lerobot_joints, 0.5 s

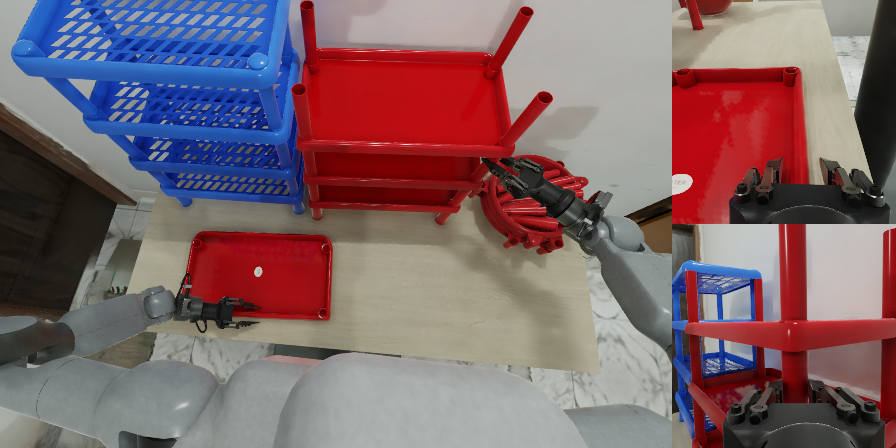R joints 41 10 -100 81 97 27 -57, 563 -303 405, 55 83 0, 83 -55 0, 28. L joints 30 -9 68 -90 -26 -41 26, 175 263 19, 6 -84 -55, -100 -6 0, 43. Camera 121 11 1079, 33 3 -94, 10 -99 0
{"right_j1.pos": 41.0, "right_j2.pos": 10.0, "right_j3.pos": -100.3, "right_j4.pos": 80.6, "right_j5.pos": 97.3, "right_j6.pos": 27.3, "right_j7.pos": -57.0, "right_grip.pos": 31, "left_j1.pos": 29.5, "left_j2.pos": -8.9, "left_j3.pos": 67.8, "left_j4.pos": -89.7, "left_j5.pos": -25.8, "left_j6.pos": -40.6, "left_j7.pos": 26.2, "left_grip.pos": 49}

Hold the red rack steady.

{"right_j1.pos": 41.0, "right_j2.pos": 10.0, "right_j3.pos": -100.3, "right_j4.pos": 80.6, "right_j5.pos": 97.3, "right_j6.pos": 27.3, "right_j7.pos": -57.0, "right_grip.pos": 0, "left_j1.pos": 26.7, "left_j2.pos": -0.3, "left_j3.pos": 65.4, "left_j4.pos": -100.9, "left_j5.pos": -25.5, "left_j6.pos": -36.7, "left_j7.pos": 27.5, "left_grip.pos": 50}
